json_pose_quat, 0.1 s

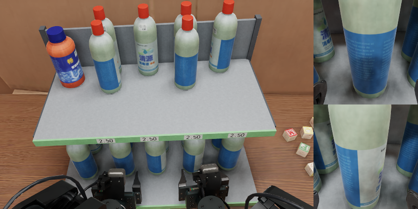R 363 -63 99, 97 16 -18, 16 -99 -1, 86. L 351 158 93, 98 1 -21, 1 -100 0, 87. Camera -9 8 793, 67 6 -74, 4 -100 -5
{"right": {"position": [0.363, -0.063, 0.099], "rotation": [0.054, -0.766, -0.060, -0.638], "gripper": 0.086}, "left": {"position": [0.351, 0.158, 0.093], "rotation": [0.005, -0.776, -0.004, -0.630], "gripper": 0.087}}

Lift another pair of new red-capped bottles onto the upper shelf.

{"right": {"position": [0.365, -0.061, 0.089], "rotation": [0.054, -0.771, -0.071, -0.631], "gripper": 0.087}, "left": {"position": [0.355, 0.157, 0.093], "rotation": [0.005, -0.774, 0.002, -0.633]}}
